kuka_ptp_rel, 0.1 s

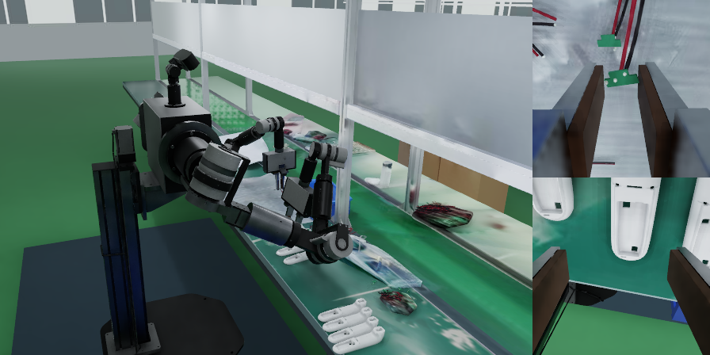R joints 153 -78 -124 -98 81 139 66, 321 -254 91, -24 8 -97, 14 -98 -12, 45. L joints -136 -86 148 -102 -44 118 16, 490 225 49, 3 0 -100, -100 -3 -3, 14. Camera -337 -1654 842, 35 87 -34, 93 -38 0

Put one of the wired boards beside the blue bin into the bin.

R: GRIP(44.4)
L: PTP_REL {A1 -1.86, A2 -1.86, A3 -0.18, A4 0.66, A5 0.93, A6 0.88, A7 -0.41}
L: GRIP(0.0)
